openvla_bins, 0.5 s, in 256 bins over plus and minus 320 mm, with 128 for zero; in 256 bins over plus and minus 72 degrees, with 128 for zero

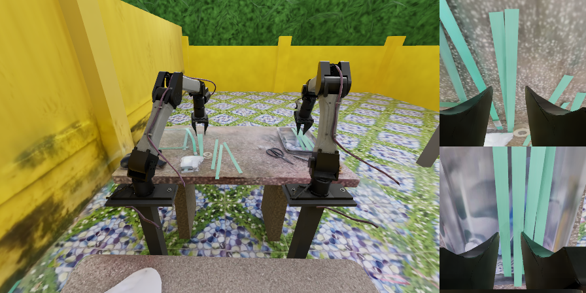R 448 -79 1016, 4 68 73, 99 5 -10, 28. L -109 -78 1029, -2 78 62, 99 -6 10, 42. Camera 469, 0 -88 -48

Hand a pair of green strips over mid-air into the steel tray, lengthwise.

128 128 128 128 128 128 84 128 135 132 127 127 129 125
